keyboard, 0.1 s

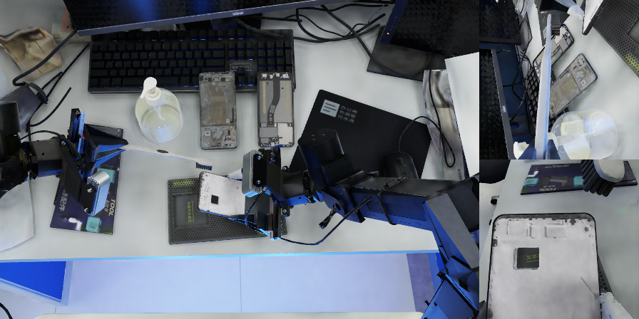R 6 805 272, -89 45 1, 3 5 100, 74. L -184 691 320, 81 44 38, -30 88 -38, 7. Camera 866, 1 92 39, 100 -1 0

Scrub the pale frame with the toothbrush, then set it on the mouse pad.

R> x41 L> d11 r6 w1 i4 e5 j3 x7
